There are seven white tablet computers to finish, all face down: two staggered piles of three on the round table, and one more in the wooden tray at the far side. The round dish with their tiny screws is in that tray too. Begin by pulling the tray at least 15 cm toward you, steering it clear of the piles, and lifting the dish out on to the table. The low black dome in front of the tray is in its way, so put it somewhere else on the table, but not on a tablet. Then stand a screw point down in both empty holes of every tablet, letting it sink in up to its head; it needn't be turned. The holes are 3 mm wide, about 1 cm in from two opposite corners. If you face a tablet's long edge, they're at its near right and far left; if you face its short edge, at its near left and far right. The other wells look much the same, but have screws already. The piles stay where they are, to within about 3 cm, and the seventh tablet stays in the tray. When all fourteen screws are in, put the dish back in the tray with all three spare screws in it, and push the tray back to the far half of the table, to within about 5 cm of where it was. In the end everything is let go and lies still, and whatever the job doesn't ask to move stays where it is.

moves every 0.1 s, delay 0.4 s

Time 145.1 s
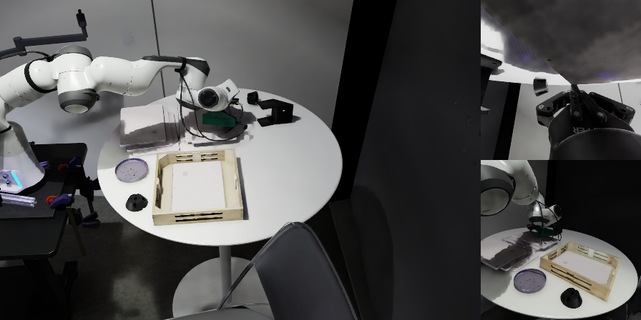C540 R488740634516555582402500519008e372664545

hold
hold
hold
hold
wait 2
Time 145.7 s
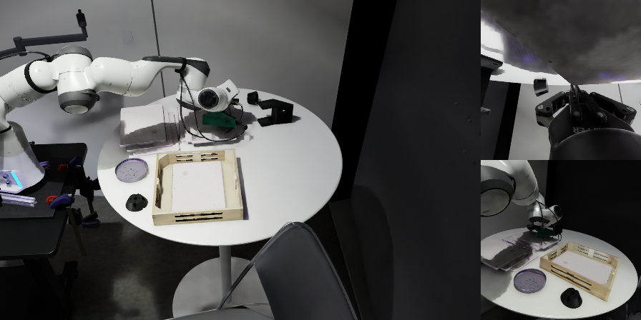C540 R488740633516554582402500519007e372664544

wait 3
R499490497e497492498
R498473490e492480494
R497464486e490474493
R496466487e490475493
R494474491
R492485496
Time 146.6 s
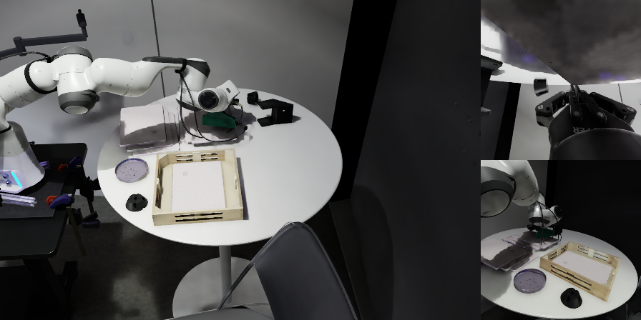C540 R488740633516554583402499519007e371664544

R492492499
R493494500
R494494500
R495493499
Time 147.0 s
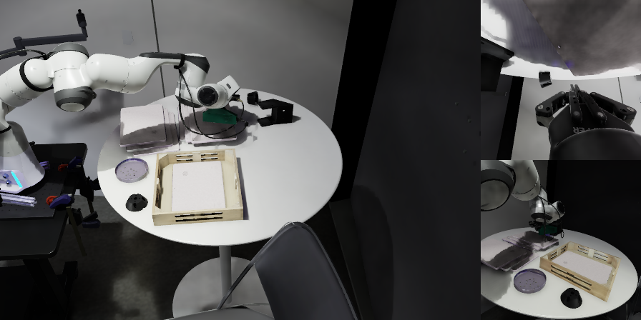C540 R489733630517553583402501520007e370661542

R497494498
R498496498
R499500498
R500502499
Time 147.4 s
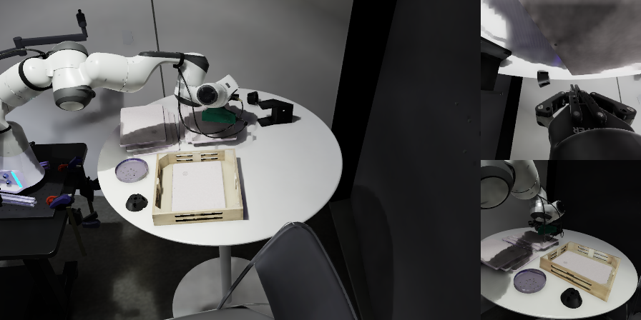C540 R488732631516553583402500519007e370660542

R500503500
R501502500
hold
R502500501
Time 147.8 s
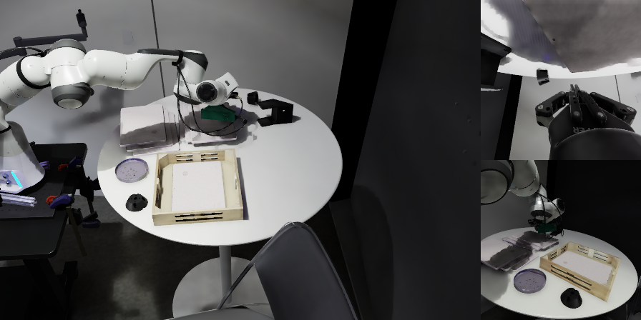C540 R487730630516554583402500519007e369658542

R502500502
R502500502
R502500502
R502500502
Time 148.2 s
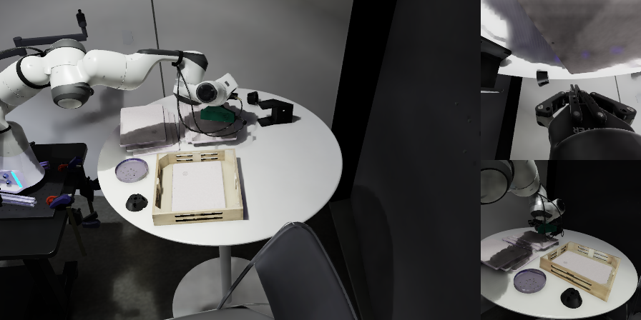C540 R487731630515554583402499519007e369658542

R502500502
R502500501
R502500501
R502500500
R502500500
R502500500
R502500500
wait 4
R497501495498502500500
R493501490497504500500
R483501479494507501500
R473500468491510502500
R470499468491509502500
R463498462489509503500
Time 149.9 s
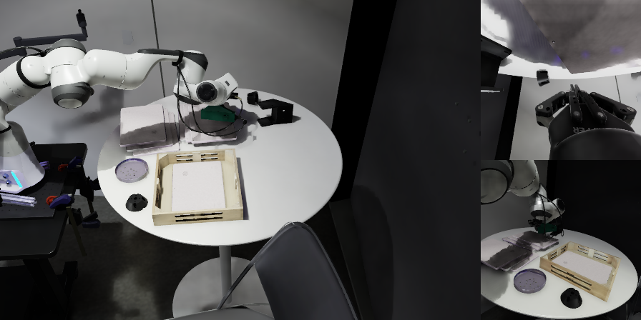C540 R487731630516554582402499519007e369657542

R458499458488510504500
R458501460488510504500
R455502457487511504500
R453502455486512504500
